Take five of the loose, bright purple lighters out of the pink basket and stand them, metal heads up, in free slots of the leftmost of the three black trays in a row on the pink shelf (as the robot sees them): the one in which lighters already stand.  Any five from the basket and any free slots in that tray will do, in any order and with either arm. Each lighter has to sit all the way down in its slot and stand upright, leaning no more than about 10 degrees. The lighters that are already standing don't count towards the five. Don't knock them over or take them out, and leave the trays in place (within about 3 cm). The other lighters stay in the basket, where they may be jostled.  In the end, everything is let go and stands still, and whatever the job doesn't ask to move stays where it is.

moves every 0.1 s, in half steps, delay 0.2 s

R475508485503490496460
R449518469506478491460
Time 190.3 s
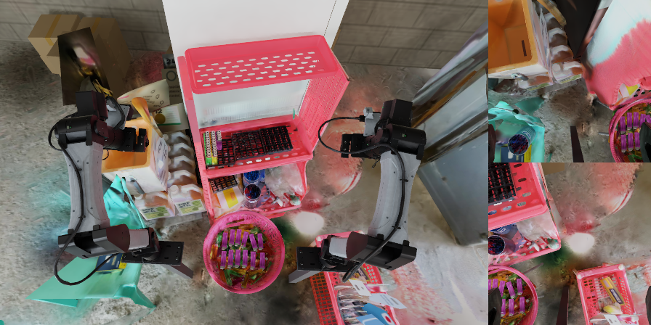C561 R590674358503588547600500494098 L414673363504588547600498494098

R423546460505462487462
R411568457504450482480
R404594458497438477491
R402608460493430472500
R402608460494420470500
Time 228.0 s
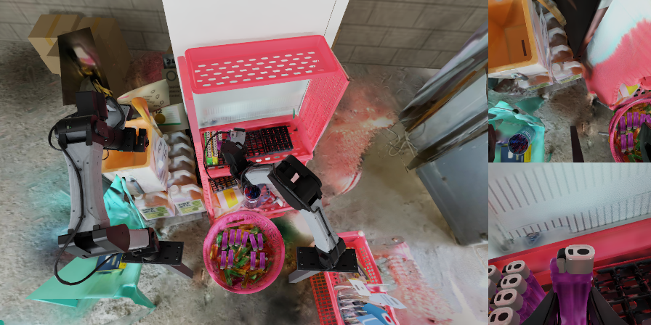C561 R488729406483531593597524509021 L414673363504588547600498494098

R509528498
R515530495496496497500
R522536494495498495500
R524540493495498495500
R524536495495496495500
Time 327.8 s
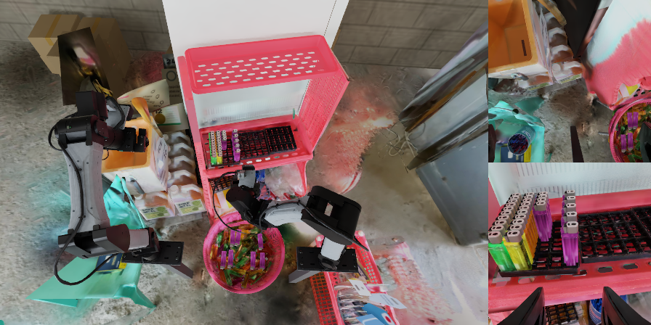C561 R500721362486531594599508512040 L414673363504588547600498494098

hold
hold
hold
hold
hold
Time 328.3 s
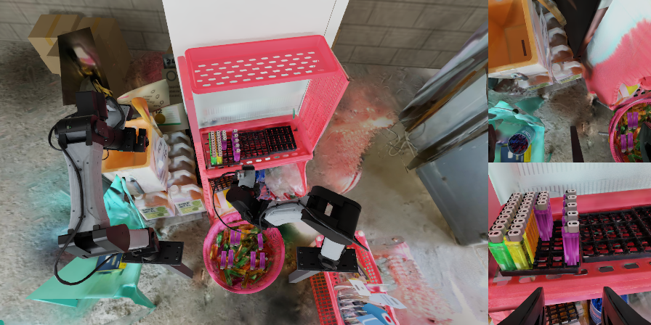C561 R499721362486531594599508512040 L414673363504588547600498494098

done
